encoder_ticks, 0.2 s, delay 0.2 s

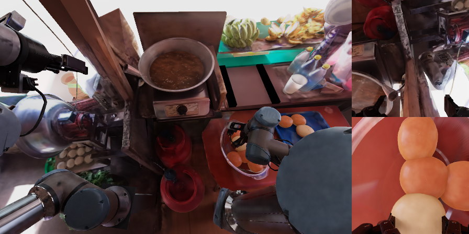R joints 73 -83 147 -153 -90 -52, 346 -269 58, 0 0 -100, -58 81 0, 63. L joints 73 -127 111 -103 -81 -15, 374 371 513, 49 1 -87, -1 100 1, 88. Camera 73 2 843, 45 9 -89, 11 -99 -5
2881,1100,3723,302,1020,1462,63,2874,606,3315,881,1128,1880,88

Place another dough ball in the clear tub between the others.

2880,1140,3731,253,1020,1461,69,2874,606,3315,881,1128,1880,88
